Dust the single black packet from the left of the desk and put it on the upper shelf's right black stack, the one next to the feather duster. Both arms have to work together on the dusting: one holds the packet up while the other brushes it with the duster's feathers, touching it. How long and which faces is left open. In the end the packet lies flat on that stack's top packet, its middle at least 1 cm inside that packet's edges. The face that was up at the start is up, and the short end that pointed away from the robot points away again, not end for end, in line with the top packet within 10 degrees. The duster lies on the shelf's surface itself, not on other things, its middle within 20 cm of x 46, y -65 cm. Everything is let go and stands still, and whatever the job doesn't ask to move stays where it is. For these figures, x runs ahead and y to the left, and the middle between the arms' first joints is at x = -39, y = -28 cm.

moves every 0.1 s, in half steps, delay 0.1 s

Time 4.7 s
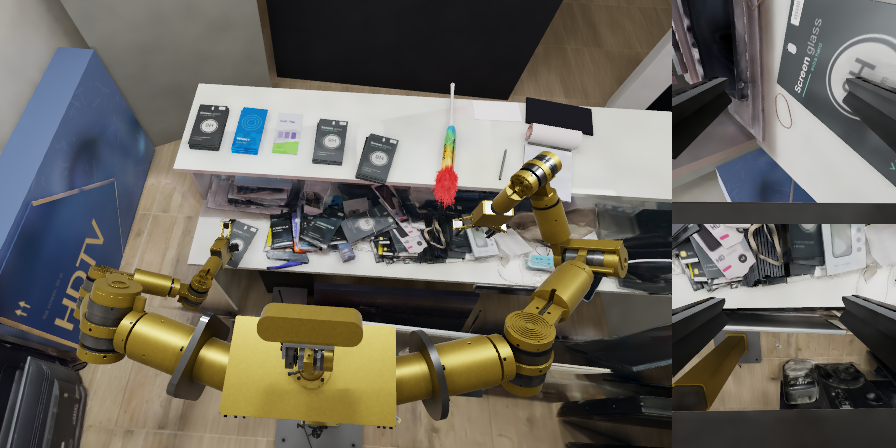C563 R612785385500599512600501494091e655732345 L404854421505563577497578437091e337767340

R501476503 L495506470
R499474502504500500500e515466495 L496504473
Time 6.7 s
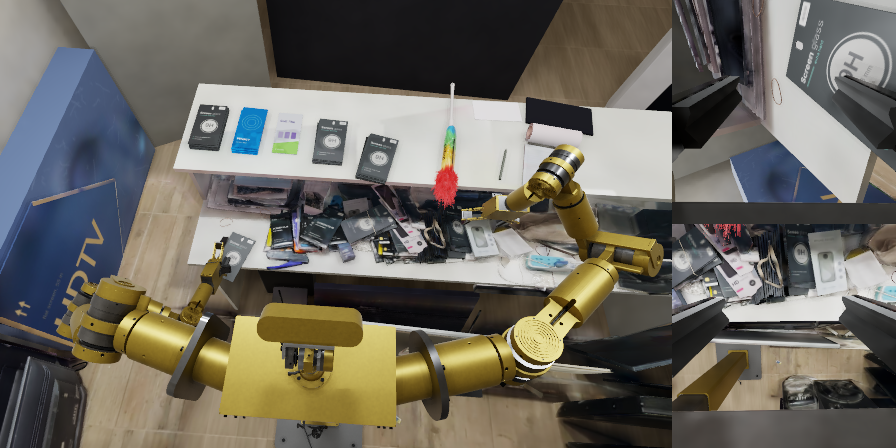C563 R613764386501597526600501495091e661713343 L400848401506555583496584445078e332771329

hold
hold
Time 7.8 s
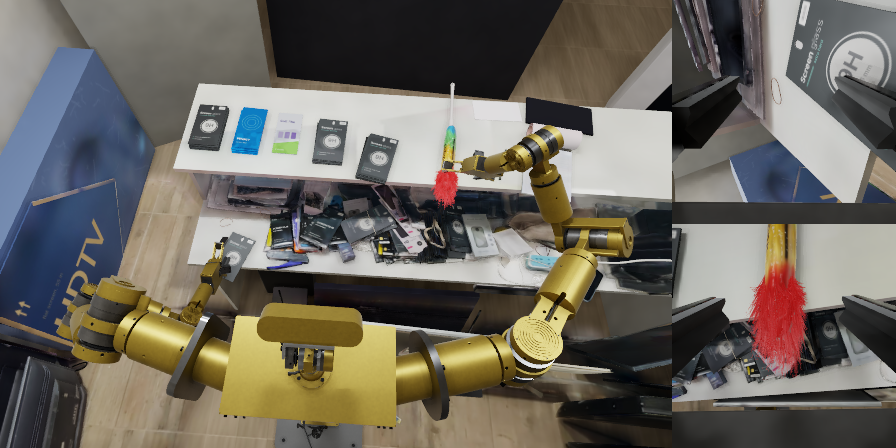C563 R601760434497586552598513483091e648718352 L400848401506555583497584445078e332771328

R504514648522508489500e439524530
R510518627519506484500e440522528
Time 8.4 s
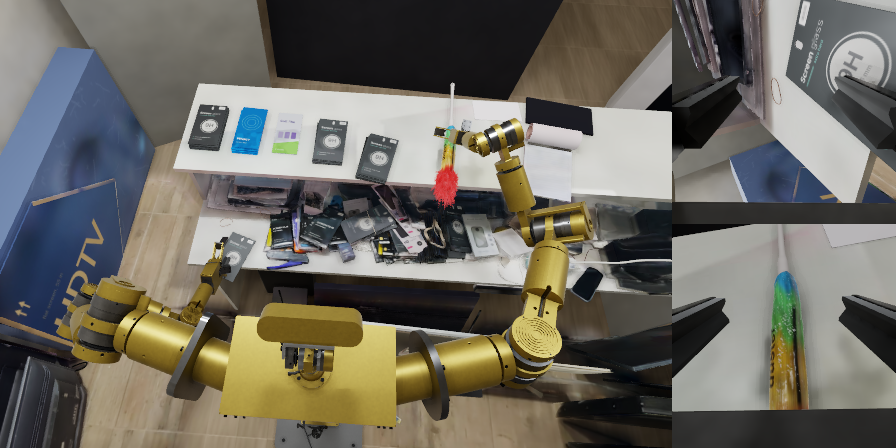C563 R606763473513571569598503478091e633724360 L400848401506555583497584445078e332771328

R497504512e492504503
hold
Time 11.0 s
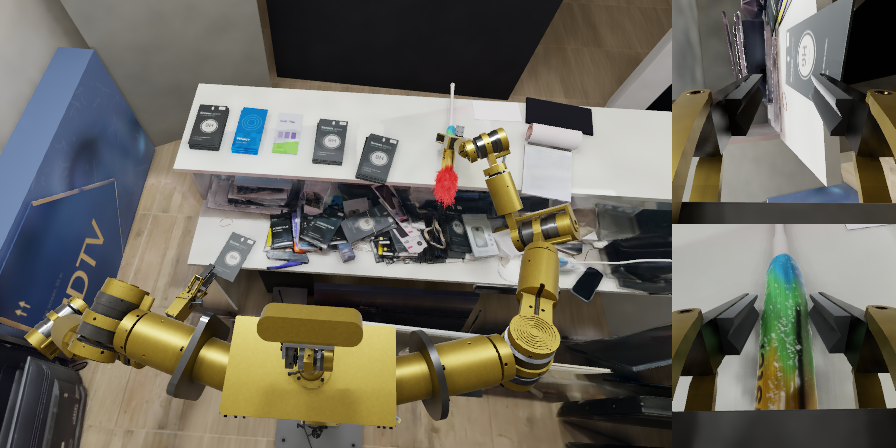C563 R608780481515570569598500479043e629731360 L389851379542524587491597478042e325769317

R500498496500500500478 L492508476507510498494
R500498496500500500485 L492510476508510497500
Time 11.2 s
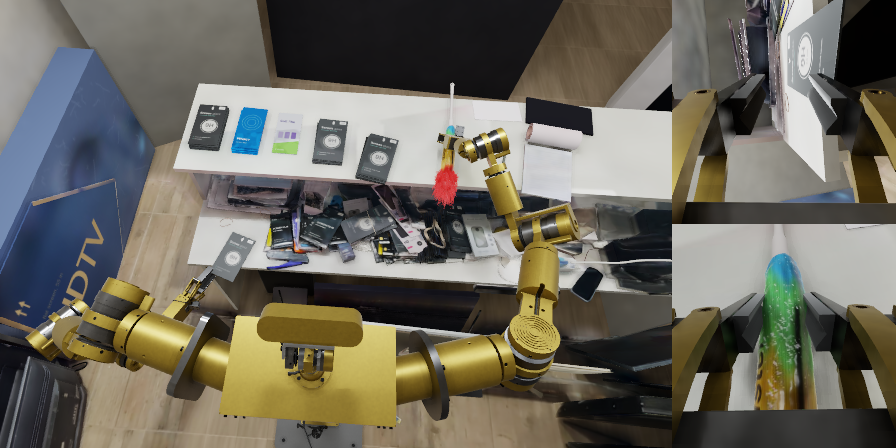C563 R608779480514570569598501479033e629731360 L388851376546521587491598481038e326771315

R499500497500500500476 L493516480507508498495
R501500498500500500476 L497524481504508500500
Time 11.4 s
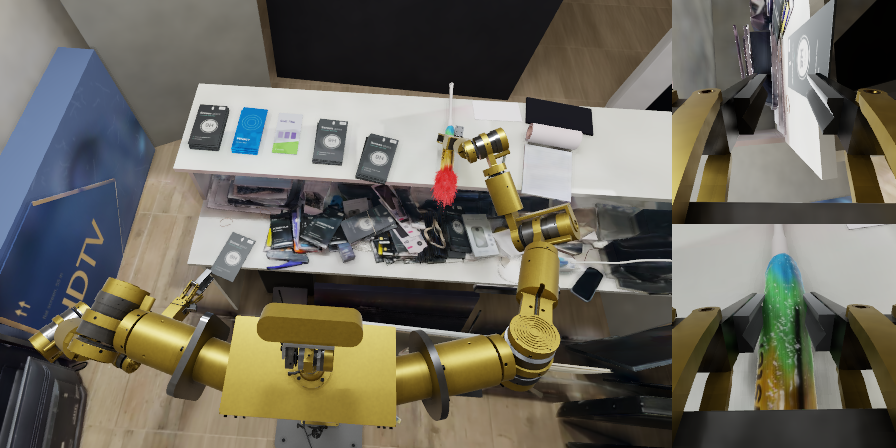C563 R607779480514570570598501479032e629731360 L387852374549518586492598484035e328773314

R499494497500500500469 L500526489
R501488498502500501469 L502526494
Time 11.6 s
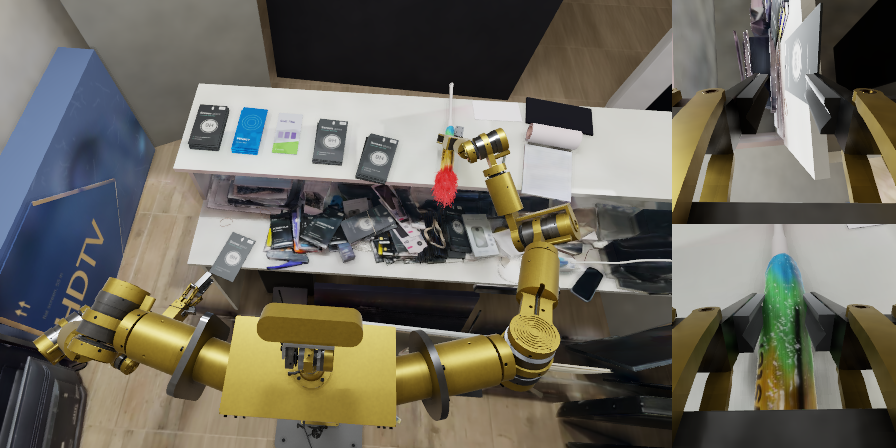C563 R607779480514571569598500479032e629731359 L386855373551517584492599486033e330775312

R501482498502500501469 L503526497
R501480496 L503526497
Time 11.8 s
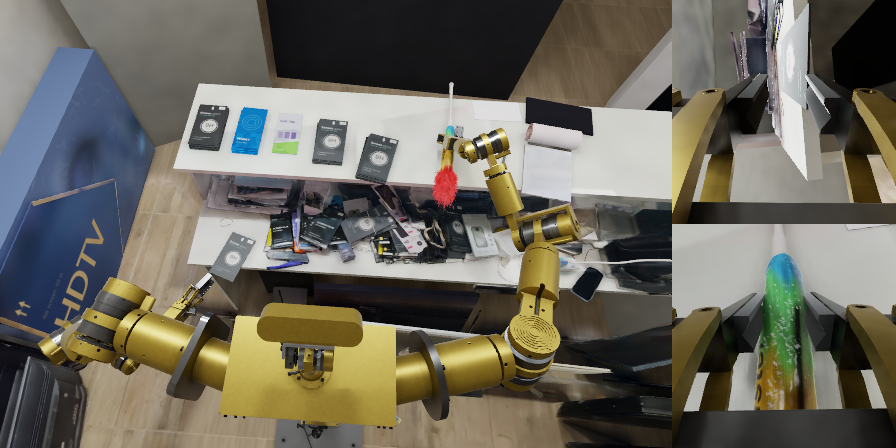C563 R607778479514570570598501479032e630731359 L386857373551516584492599486033e333778310

R499478497 L503526497
R499478497 L504528500
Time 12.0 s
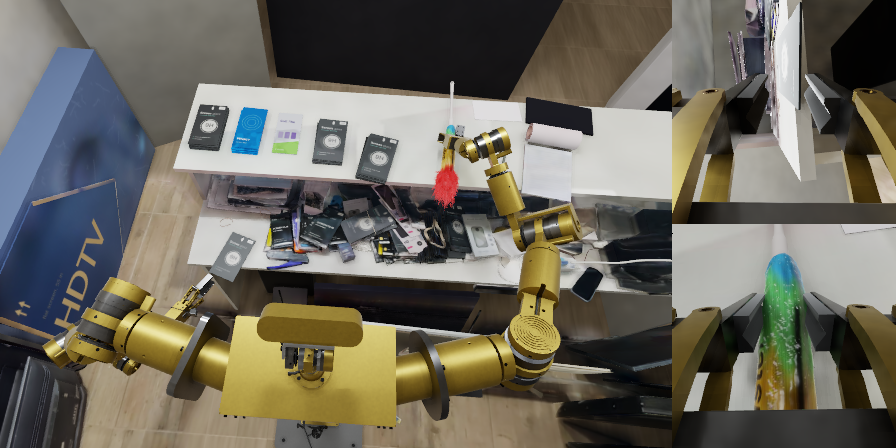C563 R607776479514570570598501479032e630730360 L386860373551516584492599486033e336780308

R501478498 L508522507
R501476498 L512514513
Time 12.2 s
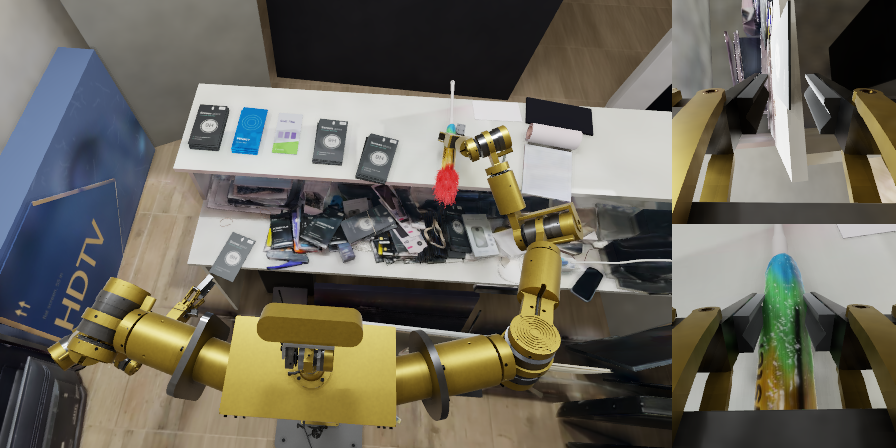C563 R607774479514570570598501479032e630729360 L386862373551516584492599486033e338782307

R501476498 L510506517
R500476500 L511500522
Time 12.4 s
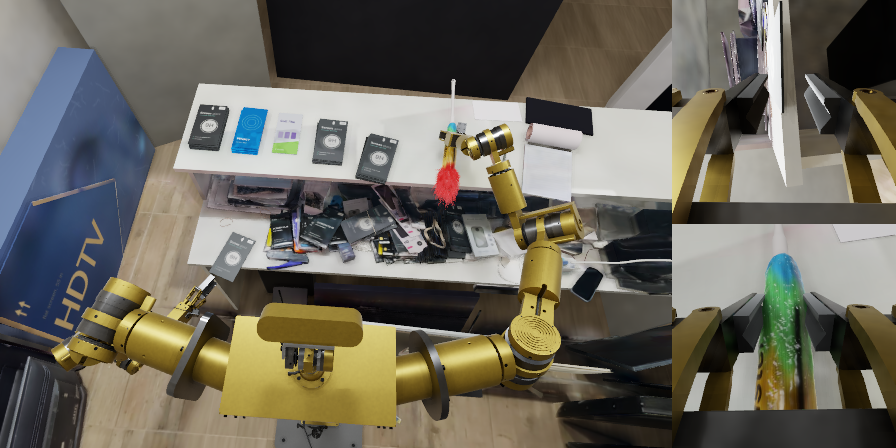C563 R607772478514570570598501479032e630728360 L387864375551517584492599486033e339782307

R500478500 L510498523
R499478497 L509498525
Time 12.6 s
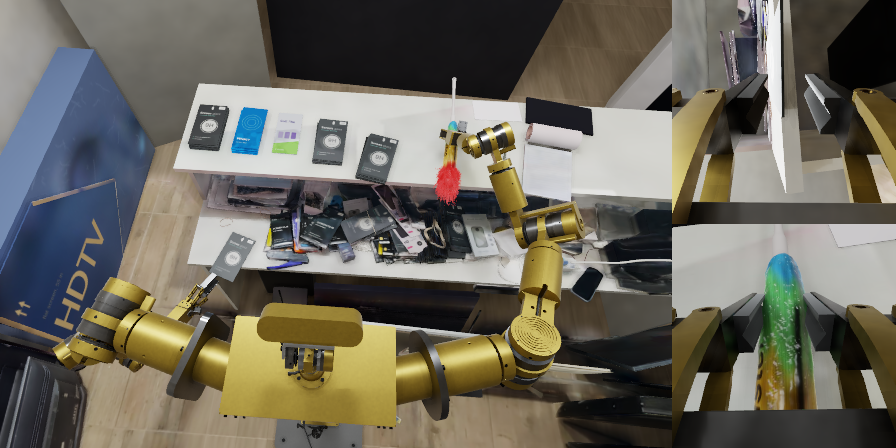C563 R607770478514570570598501479032e630727360 L389864376551517584492599485033e340783308

R499478497 L507496520502500501492
R499476497 L507494516502500501492
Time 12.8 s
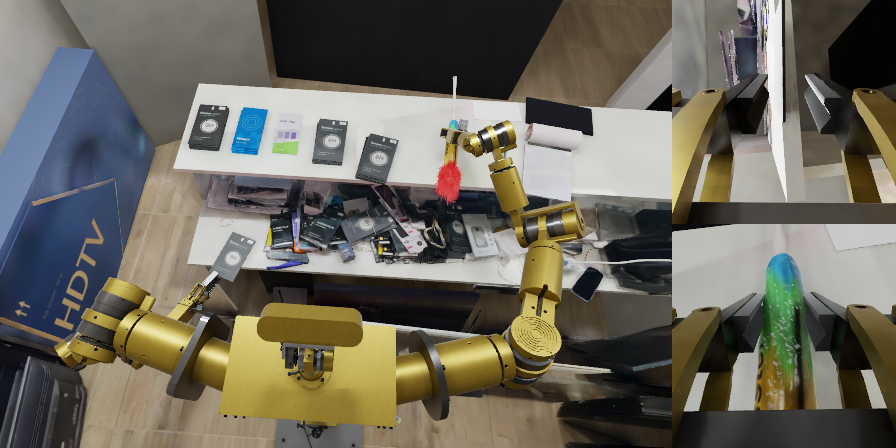C563 R607768478514570570598501479032e630726360 L390864378551516584492599486032e340783309

R499476497 L503490508500500500478
R498478499 L500486504500500500483
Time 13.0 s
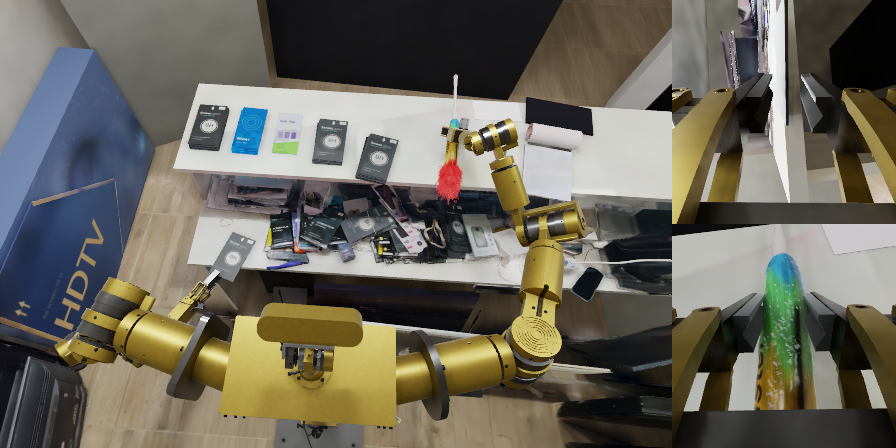C563 R607766477514570570598501479032e630725360 L391864379551516584492599486022e340782310

R500478500 L497486503500500500482
R501478498 L497484501500500500494
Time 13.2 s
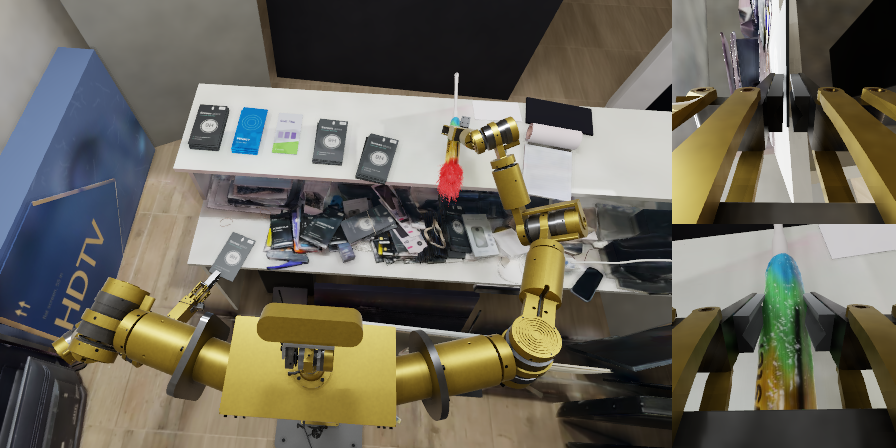C563 R607764477515570570598500479032e630724361 L391862379552517584492599485005e338781312

R499478497 L499484502
R499476497 L499482504
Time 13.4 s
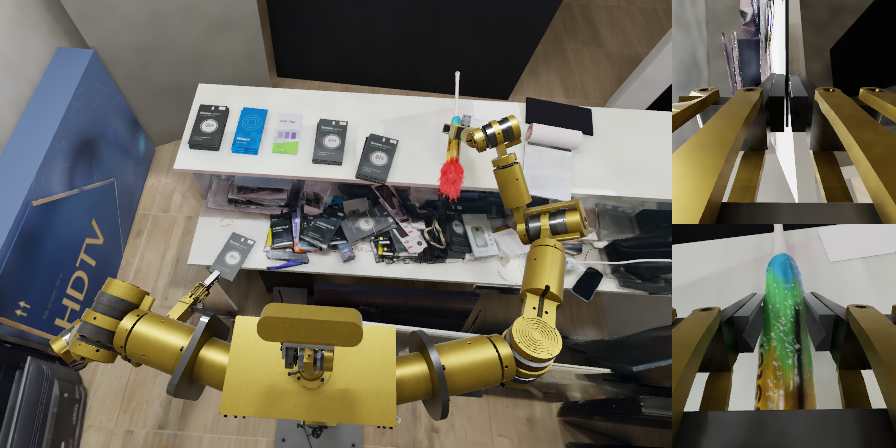C563 R608762477515570570598500479032e630723361 L391861379552517584491599485004e336780313

R499476497 L497478501
R498478499 L496474500
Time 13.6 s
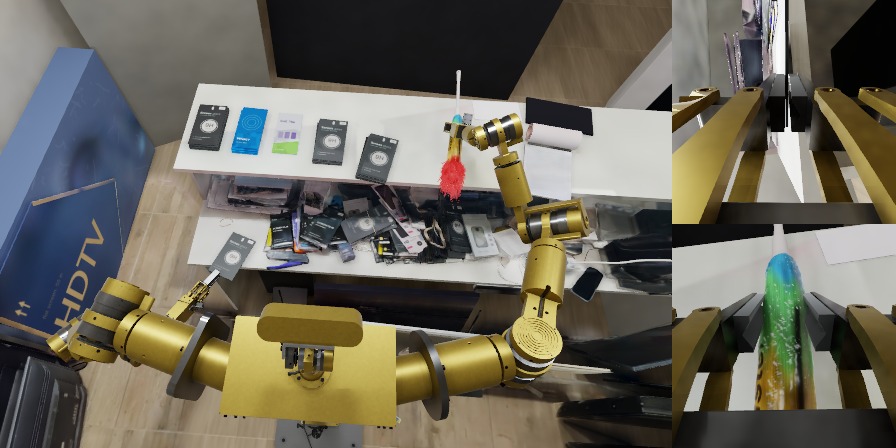C563 R608760476515570570598500479032e630722361 L391859379552517584491599485003e335778314

R498478499 L496472499
R499478497 L498472499
